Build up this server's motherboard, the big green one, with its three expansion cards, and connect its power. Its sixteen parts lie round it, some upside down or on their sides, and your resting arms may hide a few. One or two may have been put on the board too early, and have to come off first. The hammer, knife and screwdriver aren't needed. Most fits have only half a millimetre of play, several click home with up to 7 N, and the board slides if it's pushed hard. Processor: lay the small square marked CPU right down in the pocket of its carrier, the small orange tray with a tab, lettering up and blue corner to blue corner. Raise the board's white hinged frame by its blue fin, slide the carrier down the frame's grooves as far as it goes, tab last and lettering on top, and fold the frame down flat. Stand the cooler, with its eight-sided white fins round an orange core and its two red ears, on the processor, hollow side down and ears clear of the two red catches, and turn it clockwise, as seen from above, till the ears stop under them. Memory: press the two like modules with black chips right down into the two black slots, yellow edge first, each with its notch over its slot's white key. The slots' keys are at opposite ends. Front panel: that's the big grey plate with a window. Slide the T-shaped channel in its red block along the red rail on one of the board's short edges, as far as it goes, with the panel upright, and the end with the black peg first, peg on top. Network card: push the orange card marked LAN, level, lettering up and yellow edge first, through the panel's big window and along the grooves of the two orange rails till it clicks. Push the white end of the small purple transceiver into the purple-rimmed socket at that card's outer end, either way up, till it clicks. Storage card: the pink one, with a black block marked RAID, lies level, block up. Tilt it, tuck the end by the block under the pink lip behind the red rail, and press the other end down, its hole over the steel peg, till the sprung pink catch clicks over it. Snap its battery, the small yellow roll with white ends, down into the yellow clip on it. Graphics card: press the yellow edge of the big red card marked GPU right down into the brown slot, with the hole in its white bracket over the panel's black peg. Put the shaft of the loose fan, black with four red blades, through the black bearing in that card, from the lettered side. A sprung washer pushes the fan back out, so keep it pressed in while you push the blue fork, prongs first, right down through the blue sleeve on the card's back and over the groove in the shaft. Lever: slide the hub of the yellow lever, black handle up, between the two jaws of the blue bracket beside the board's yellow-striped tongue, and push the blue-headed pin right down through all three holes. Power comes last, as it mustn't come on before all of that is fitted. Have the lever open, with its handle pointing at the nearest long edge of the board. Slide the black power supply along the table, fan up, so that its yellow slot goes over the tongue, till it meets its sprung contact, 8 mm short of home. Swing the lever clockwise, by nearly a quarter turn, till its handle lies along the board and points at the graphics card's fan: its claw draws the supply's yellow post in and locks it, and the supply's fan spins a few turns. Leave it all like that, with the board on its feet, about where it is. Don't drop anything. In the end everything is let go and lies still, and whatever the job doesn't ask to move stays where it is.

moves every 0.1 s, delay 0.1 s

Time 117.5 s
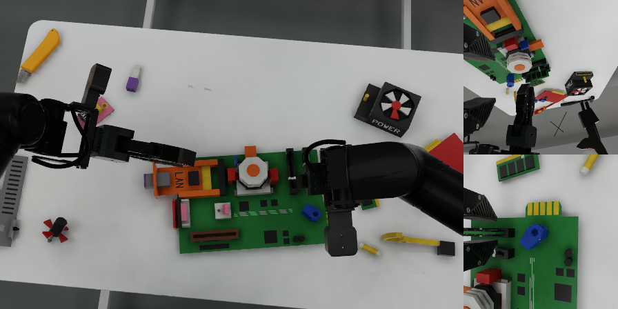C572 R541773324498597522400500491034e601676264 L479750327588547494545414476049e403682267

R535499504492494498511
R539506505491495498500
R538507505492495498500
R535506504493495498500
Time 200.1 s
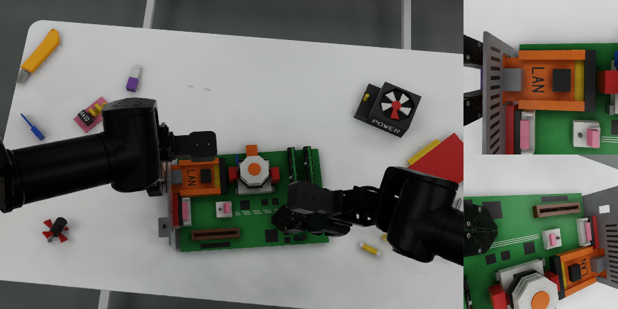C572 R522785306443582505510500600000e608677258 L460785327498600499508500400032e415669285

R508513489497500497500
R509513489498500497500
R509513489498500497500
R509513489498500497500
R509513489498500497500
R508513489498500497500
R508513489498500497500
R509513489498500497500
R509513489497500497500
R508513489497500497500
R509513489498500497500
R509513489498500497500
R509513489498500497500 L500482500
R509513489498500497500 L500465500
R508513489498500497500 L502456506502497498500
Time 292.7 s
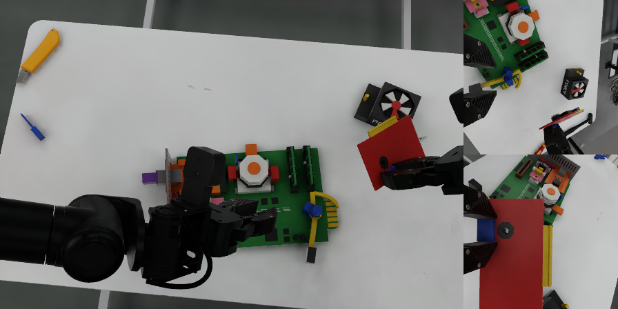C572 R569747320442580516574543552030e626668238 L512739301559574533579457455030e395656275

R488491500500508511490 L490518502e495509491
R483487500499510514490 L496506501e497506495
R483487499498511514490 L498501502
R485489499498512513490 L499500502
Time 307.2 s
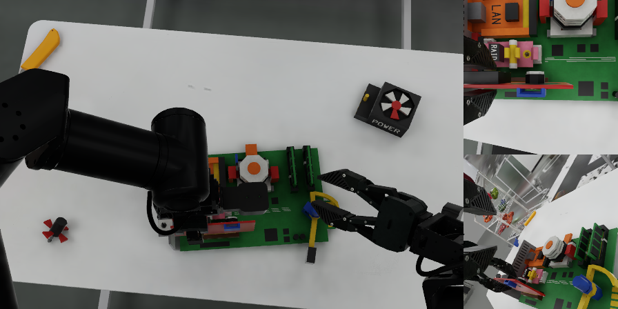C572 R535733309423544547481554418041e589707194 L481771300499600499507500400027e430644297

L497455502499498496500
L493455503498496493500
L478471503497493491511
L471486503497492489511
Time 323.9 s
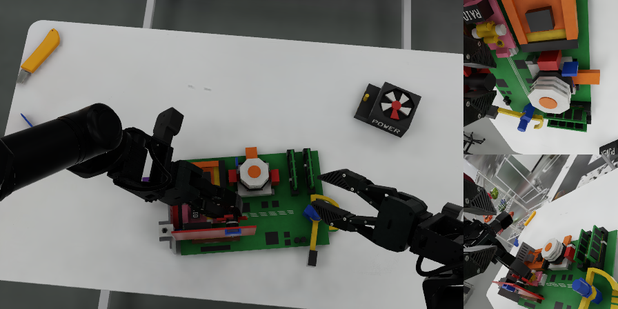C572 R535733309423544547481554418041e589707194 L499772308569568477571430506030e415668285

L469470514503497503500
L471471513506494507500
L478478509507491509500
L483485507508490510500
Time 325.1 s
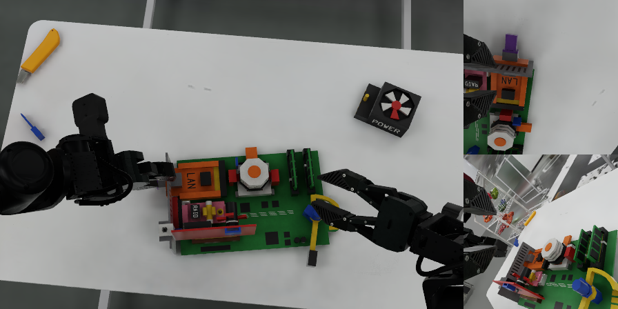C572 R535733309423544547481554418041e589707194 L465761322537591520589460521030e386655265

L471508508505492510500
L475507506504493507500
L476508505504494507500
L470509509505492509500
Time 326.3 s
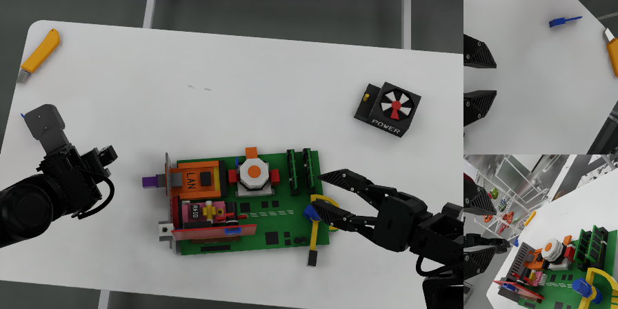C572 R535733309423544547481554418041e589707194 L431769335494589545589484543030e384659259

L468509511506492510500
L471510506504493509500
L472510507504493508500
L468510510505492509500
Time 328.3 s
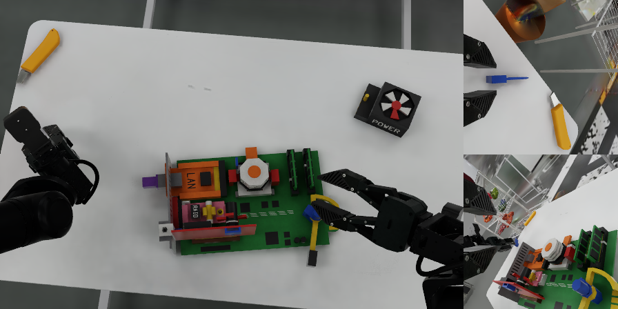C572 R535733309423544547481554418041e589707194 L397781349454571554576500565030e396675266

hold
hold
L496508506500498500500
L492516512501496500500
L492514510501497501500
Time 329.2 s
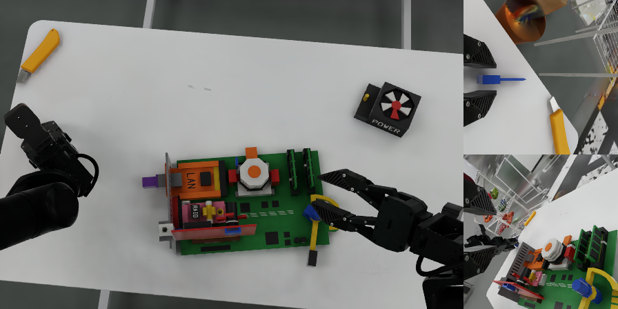C572 R535733309423544547481554418041e589707194 L394786353452570552574500568030e401679268

L500500500500500500470
L500500500500500500479
L500500500500500500489
L500500500500500500489
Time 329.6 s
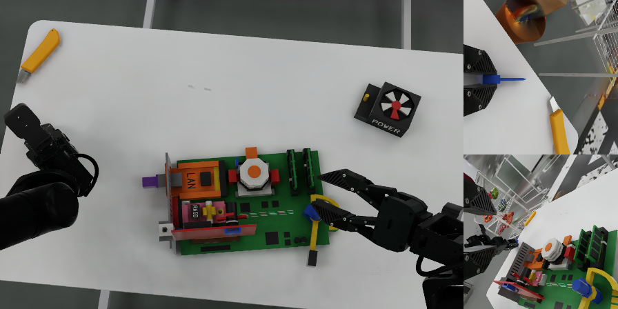C572 R535733309423544547481554418041e589707194 L394786353452570552574500568011e401678268

L500500500500500500489
L500489500
L500478500
L500465502
L501461502
L502475502
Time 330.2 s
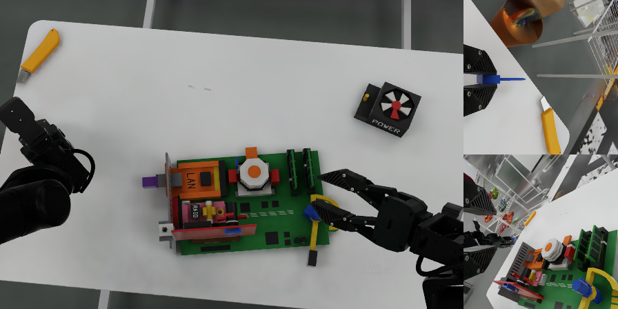C572 R535733309423544547481554418041e589707194 L394777353451570552573501568012e396674267

L502491502
hold
hold
hold
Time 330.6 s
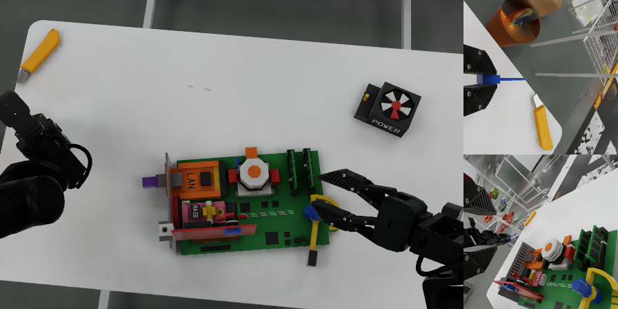C572 R535733309423544547481554418041e589707195 L394773353452570552574500568012e393670266

R495504501503495498500 L513495493498498495490
R490509502506491496500 L526491486496495490490
R491510503505491496500 L528489488496496489490
R492509503505491496460 L528488490497496490490
R491510504506490495460 L528487486496495489490
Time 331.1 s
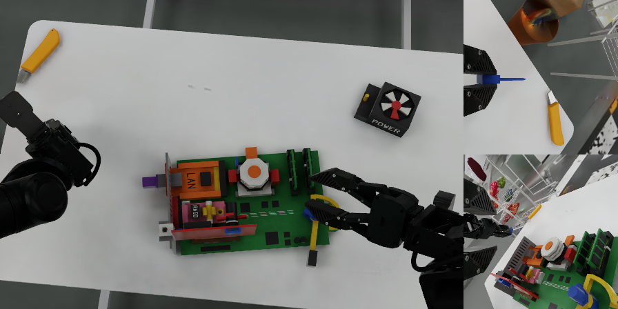C572 R532736310420544541493560421036e591707200 L403771348458578546570496572012e391668265

R491510504506491495469 L530487487497495489490
R491509504506491496488 L528486488497495490490
R491510503506490496500 L531486486497495489490
R491510503505490495500 L532485486497495489490
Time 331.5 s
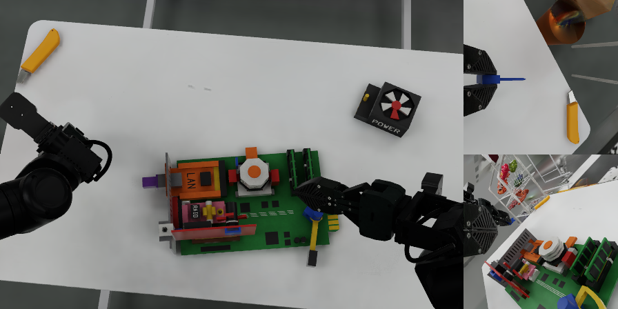C572 R528740311418546534507567426000e593707208 L415766341467587538563490577012e389665264

R491510504505490495500 L531485486497495490490
R491509504506490496500 L531485486497496490490e497501494
R492510504506491496500 L531485486497496489490e497502494
R491510504506491495500 L531487484496495489490
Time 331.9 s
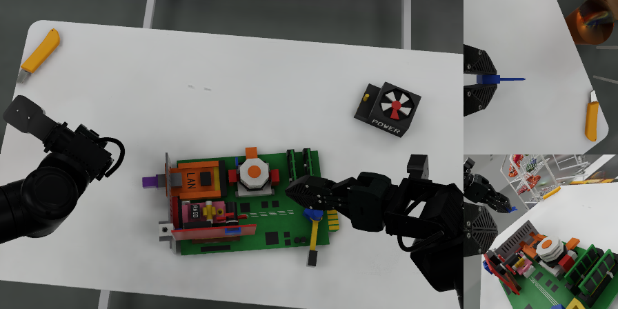C572 R524744312417549526522572434000e594707217 L427761335478592531556486582012e388664262

R491510504506490495500 L531486484496495490490
R491509504506490496500 L532485484496495490490
R491509504506491496500 L532486484496496490490
R490509503506490496500 L532486485497496490490
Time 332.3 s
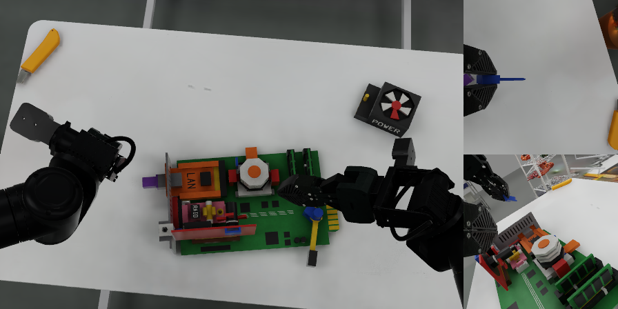C572 R521748313417553519535576445000e594705226 L440755328490597524547483587012e387664262

R489508503506490496500 L532486484497495489490
R490508505506490496500 L533486484496495489490
R490509504506490496500 L532486485496496489490
R491509504506491496500 L532486485497496489490e502511497
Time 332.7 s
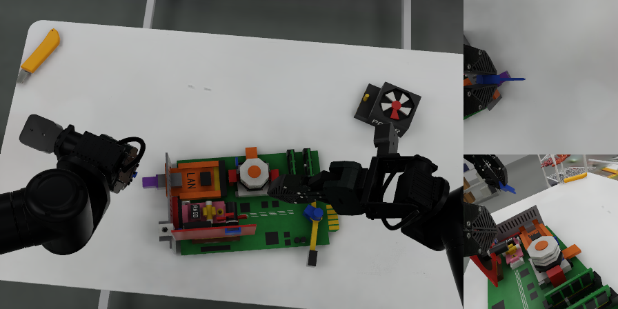C572 R517752314418556512547577457000e592704235 L452750321503598518538482591012e388665262

R490508504506490496500 L531486484497495489490e503514495
R489509504506490495500 L533488483496495489490
R490507505505491496500 L531488485496495489490
R489508503506490496500 L531488485496495489490
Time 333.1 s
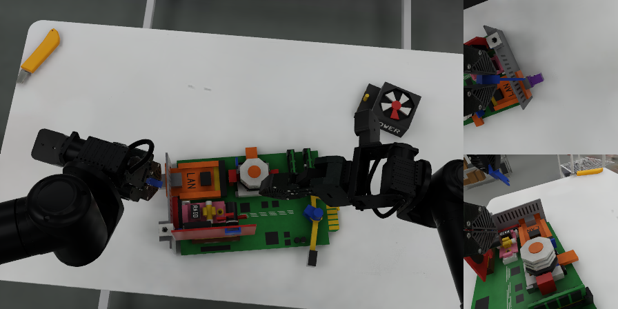C572 R513756316421561506557577471000e589701245 L464745315517598513529482594012e389669260

R490510504507489495500 L531488485496495488490e507523491
R490506504505490496500 L527490487496496490490e507526488
R490507504506490496500e498484524 L527492485495494489490
R488510504508488495500e498482525 L530491484495493486490
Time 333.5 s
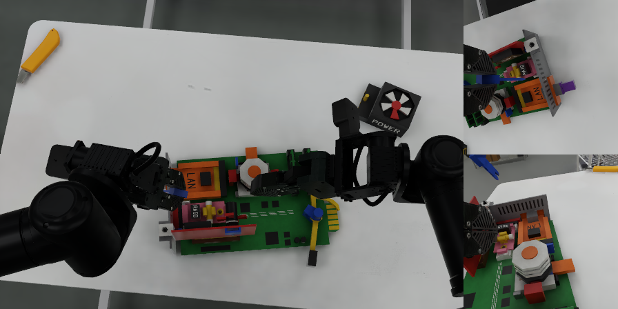C572 R508760317424565500564575487000e585697253 L476741309530595509519485597012e391676258

R494510502506491494500 L522493488497496490490
R488513502504493496500 L520494489496495490490e510528481
R481520501504492497500 L527493487494493486490e516537473
R477520499502494498500 L529497482493492483490
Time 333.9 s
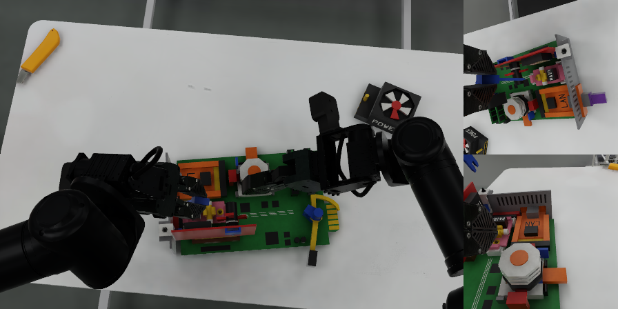C572 R504765318428570496570572501000e583693260 L486738304545589506510488599012e394684253

R480518499 L523499486494492484490
R489513498e496497504 L513500492496495491490
R497505499e504496503 L510503494495495491490e517525470
R504503501 L513504494495494488490e523530460
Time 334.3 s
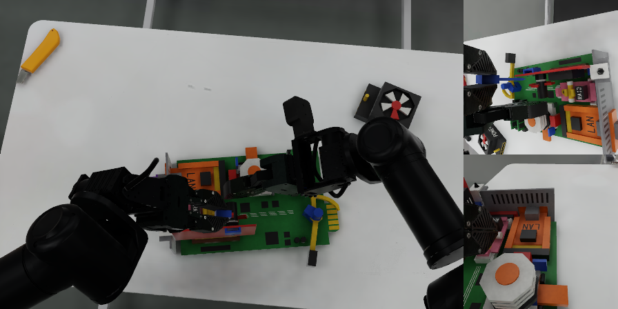C572 R496771317429570494570571504000e577691264 L495737299560580505500494600012e398694242

R503501501 L509507492495494490490
L501509497497497496490
L499510500499498498490
L500511500e516513483
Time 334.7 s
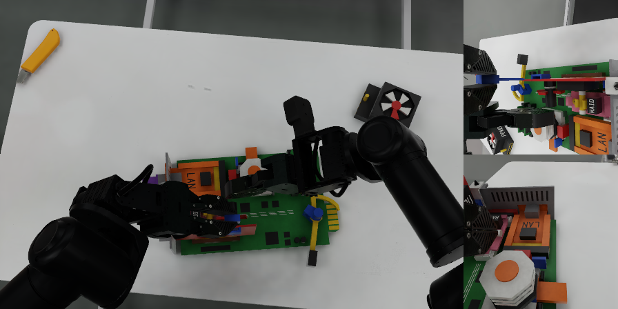C572 R497771318429571494571571505000e578691264 L498739298568573505494499600012e404702231

L501510499498499499490e520515481
L502509498498499498490
L500508500499499498490
Re506497501 L500508500
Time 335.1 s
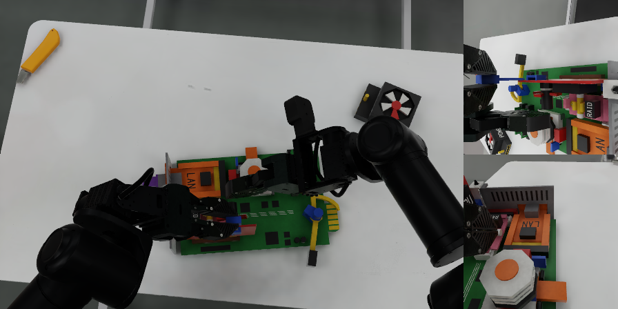C572 R497771318430571494571571505000e578690264 L498742297569572504494500600012e409705226

Re506497501 L500507500e511506490
R502502499 L499503500e510506492
hold
R498499499
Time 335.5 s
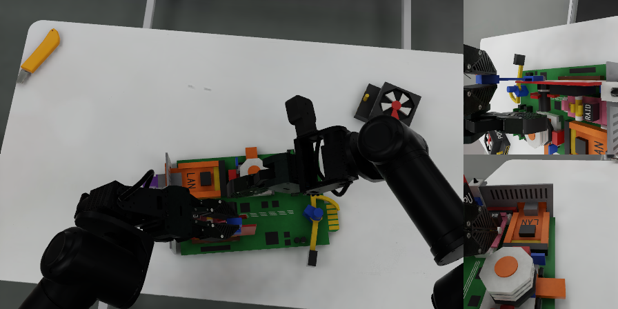C572 R498771318430571494571570505000e579690265 L499744297570571504493501600012e412707224

R499500498
hold
hold
hold
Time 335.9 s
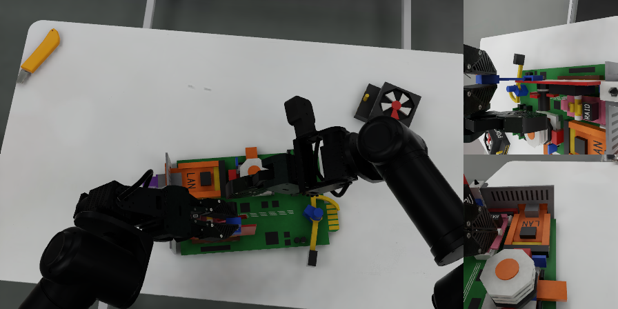C572 R497771318430571494571571505000e579690265 L498744297570571504493501600012e412707224

hold
hold
R500499497
R501499494
R501501493
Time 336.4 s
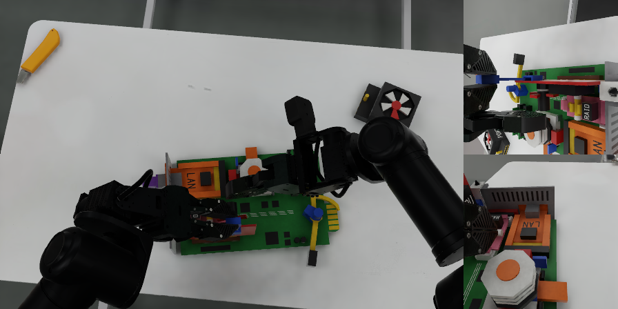C572 R497771317429571494571571505000e580690264 L498744297570571504493501600012e412707224

R501502494
R500501495
R501501494
R501501493
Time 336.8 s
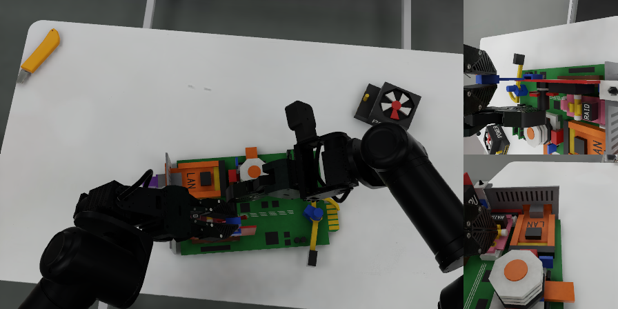C572 R497771315429571494570571505000e581691262 L498744297570571504493501600012e412707224

R501502494
R501502496
R501502498
R501502498
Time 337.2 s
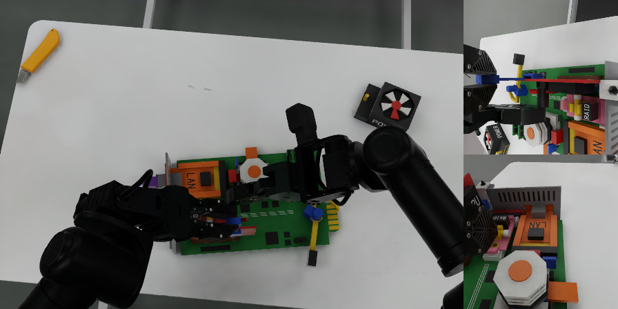C572 R498770314429570495570571505000e583692261 L498744297570571504493501600012e412707224

R501502498
R501502498
R500502498
R500502498
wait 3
L500501499501499500490
L501502497
L502502496
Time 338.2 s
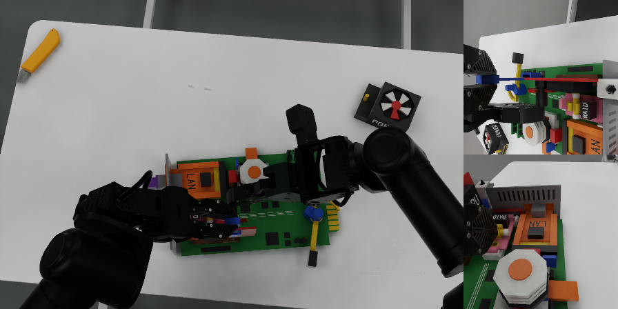C572 R498771314429571495570571505000e583692261 L498745297570571505492500600012e412707223

L502501497502500500490
L501503498
L501505498
L500505499
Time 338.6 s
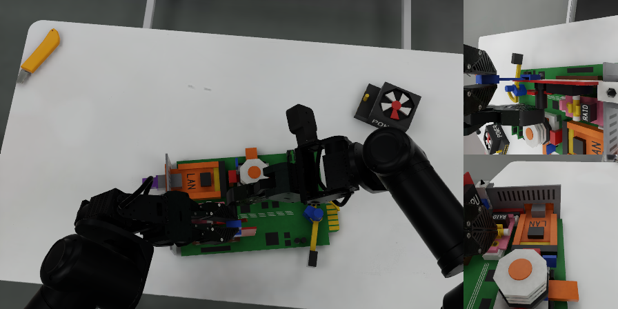C572 R498771314429571495570571505000e583692261 L499746296570571506492499600012e412707221

L500505500
L501506500e505503495
L501508500e506503494
L500506500
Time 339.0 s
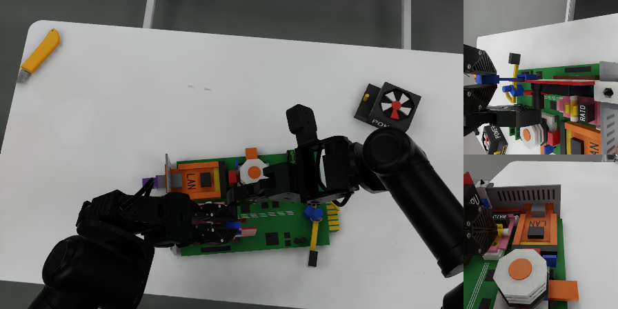C572 R498771314430571495571571505000e583692261 L499748296570571506493499600012e413707220

L499506500
L500506501
L500506501
L500506500
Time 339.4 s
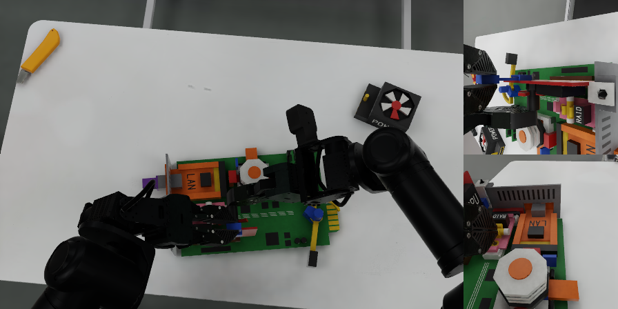C572 R498771314430571494571571505000e583692261 L499750296570571506492499600012e413708219

L500507500
L500507500
L500507501
L500507501
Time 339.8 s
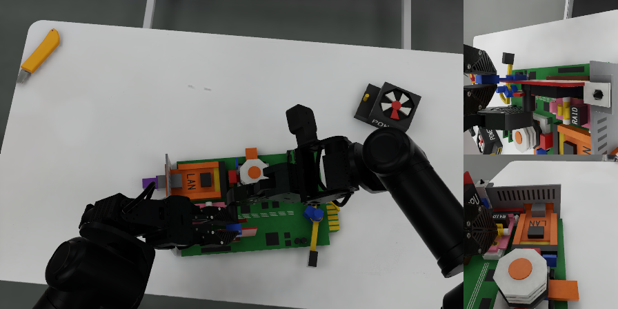C572 R498771314430571494571571505000e583692261 L498753296570571506492499600012e414708218

L500506500e505502496
L501506500e506503495
L500507501
L500506501
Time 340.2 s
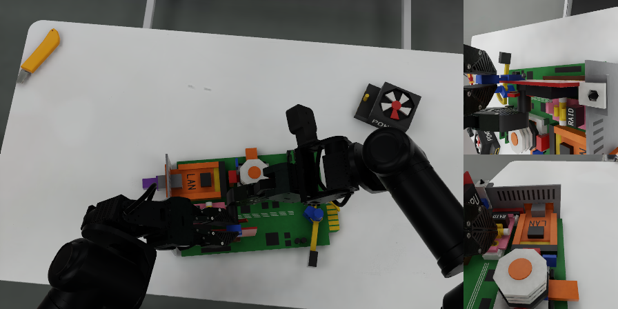C572 R498771314430571494571571505000e583692261 L499755296570571506492499600012e415708217

L500506501
L500507501
L500507500
L499507499
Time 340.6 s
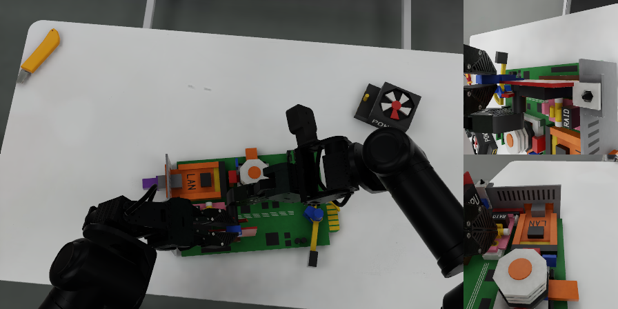C572 R498771314430571494571571505000e583692261 L498758296570571506492499600012e415708217

L500505499
L499503500
L500500500
hold
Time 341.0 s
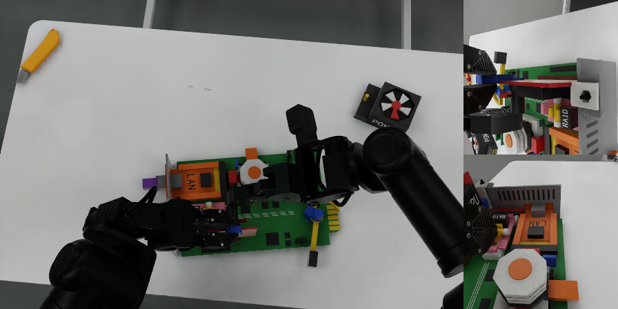C572 R498771314430571494571571505000e583692261 L498758296570571506493498600012e415708217

hold
hold
hold
L500500500500501500514
L500500500500501500509
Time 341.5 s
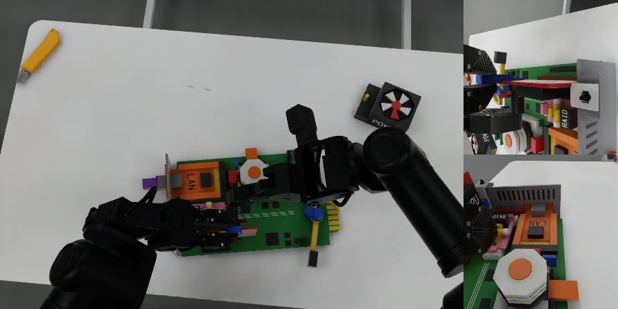C572 R498771314430571494571571505000e583692261 L498758296570571506492499600012e415708217

L500500500500500500507
hold
hold
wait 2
R510490506 L491491499
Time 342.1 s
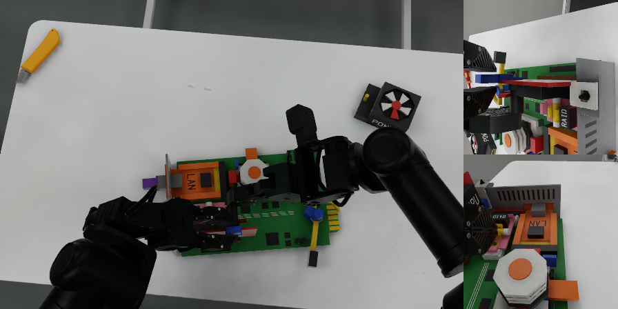C572 R498771314430571494571571505000e583692261 L498758296570571506492499600020e415708217

R519480512 L482482498
R530479517503503497500 L475476500
R533482519506506494500 L474475500
R526488512505505496500 L480481501
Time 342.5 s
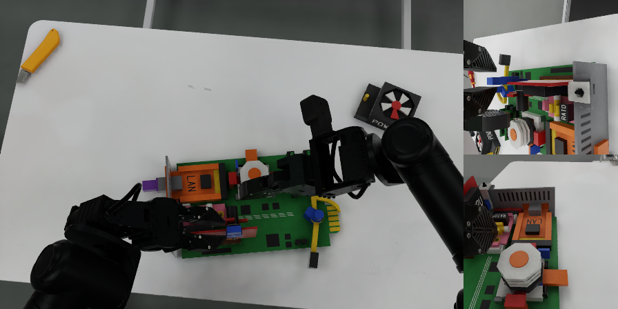C572 R506765317432573496573568504000e588690260 L492751295570571505493499600020e411706215

R524496513507507494540 L489491502
R529502518510510490540 L497498500
R532503517510511490540
R532503517510510490540
